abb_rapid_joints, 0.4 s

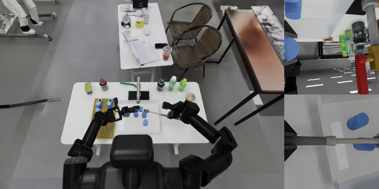R joints -43 -57 61 -100 -8 42 59, 447 -261 111, 6 31 -95, 98 -18 0, 15. L joints -24 18 -25 -67 94 54 -12, 491 -13 154, 34 -93 -15, -3 -17 98, 37. Camera -7 -29 1252, 49 -1 -87, -1 -100 1
T_ROB_R: MoveAbsJ [-43.0,-56.7,61.4,-99.8,-7.9,41.6,59.0], vmax, fine, tool0;
T_ROB_R: g_MoveTo 14.9;
T_ROB_L: MoveAbsJ [-24.1,17.9,-24.8,-66.9,94.2,54.4,-12.1], vmax, fine, tool0;
T_ROB_L: g_MoveTo 36.5;

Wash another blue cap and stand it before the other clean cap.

T_ROB_R: MoveAbsJ [-46.2,-49.9,62.8,-101.4,-6.3,49.7,59.4], vmax, fine, tool0;
T_ROB_R: g_MoveTo 0.0;
T_ROB_L: g_MoveTo 21.6;
